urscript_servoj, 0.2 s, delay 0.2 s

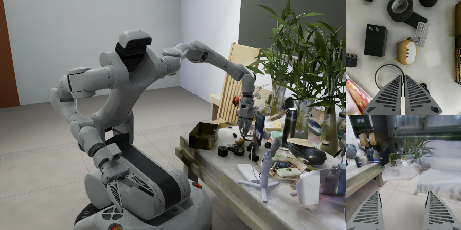R joints -126 9 8 -163 2 -18 10, 336 -267 174, 93 -2 -38, -2 -100 0, 119. L joints 155 61 -71 -78 -5 -18 -60, 63 720 39, 0 -1 -100, -91 -42 1, 5. Base. Camera 1147 -859 846, -69 64 -34, 68 73 0
servoj([-2.2045, 0.1579, 0.1369, -2.8369, 0.0313, -0.3144, 0.1820]) # right
rq_move(2) # right
servoj([2.6990, 1.0664, -1.2473, -1.3635, -0.0860, -0.3182, -1.0462]) # left
rq_move(243) # left
set_base([0.000, 0.000, 0.0000])

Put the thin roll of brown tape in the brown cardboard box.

servoj([2.7181, 1.0414, -1.3221, -1.3779, -0.0910, -0.3200, -1.1046]) # left
rq_move(254) # left
set_base([0.000, 0.000, 0.0003])
